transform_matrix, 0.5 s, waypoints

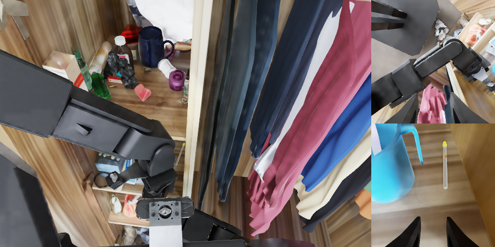R 468 8 60, 80 -24 -54, -29 -96 -1, 25. L 227 35 397, -6 9 -99, 88 47 -1, 33. Camera -85 -9 977, 66 -6 -75, -5 -100 3
right matrix: 0.519 -0.291 0.804 0.468 -0.165 -0.957 -0.240 0.008 0.839 -0.008 -0.544 0.060; gripper: 0.025
left matrix: -0.466 0.883 -0.057 0.227 0.879 0.469 0.085 0.035 0.102 -0.010 -0.995 0.397; gripper: 0.033

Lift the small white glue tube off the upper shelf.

right matrix: 0.524 -0.221 0.823 0.357 -0.121 -0.975 -0.185 0.041 0.843 -0.002 -0.538 0.085; gripper: 0.026
left matrix: -0.466 0.883 -0.057 0.227 0.879 0.469 0.086 0.035 0.102 -0.011 -0.995 0.396; gripper: 0.034
